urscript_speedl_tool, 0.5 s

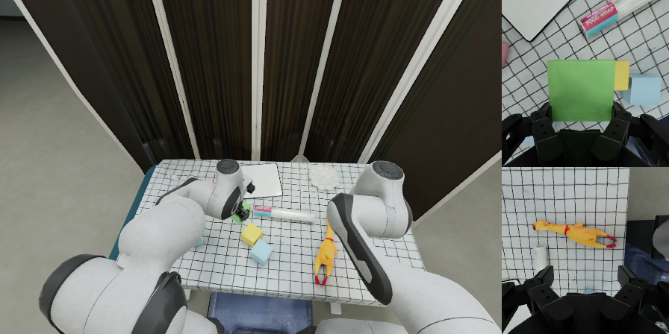R 321 773 354, -1 100 1, -10 1 -99, 85. L -64 888 466, 1 100 4, 80 2 -60, 65. Camera 1094, 0 78 62, 100 0 0

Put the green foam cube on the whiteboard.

speedl(in_tool([0.000, 0.000, 0.000, 0.00, 0.00, 0.00]), a=5) # right
rq_move(0) # right
speedl(in_tool([0.200, -0.129, 0.049, 0.01, -0.01, 0.00]), a=5) # left
rq_move(159) # left
